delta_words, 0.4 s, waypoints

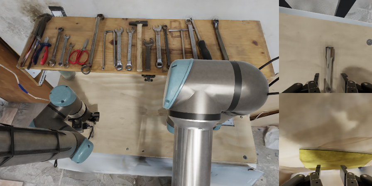R 220 845 494, 36 59 72, -89 0 45, 42. L -285 839 257, 0 100 0, -100 0 -9, 46. Camera 893, -5 90 44, 100 5 0

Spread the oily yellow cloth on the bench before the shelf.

R right 6 down 28 away 15 tipaway 0 close 1 L down 35 near 1 tipaway 0 open 1
